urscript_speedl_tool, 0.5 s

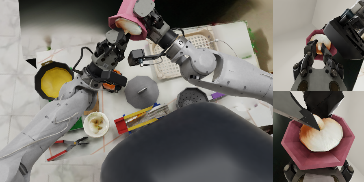R -7 654 377, -77 -16 62, 18 -98 -3, 95. L -35 654 304, 61 -48 63, 68 73 -10, 12. Camera 1011, 0 98 21, 100 0 0

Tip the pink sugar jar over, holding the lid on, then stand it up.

speedl(in_tool([0.013, 0.109, 0.016, -0.16, 0.13, -0.60]), a=5) # right
rq_move(141) # right
speedl(in_tool([0.032, -0.046, 0.038, 0.44, 0.40, 0.21]), a=5) # left
rq_move(255) # left
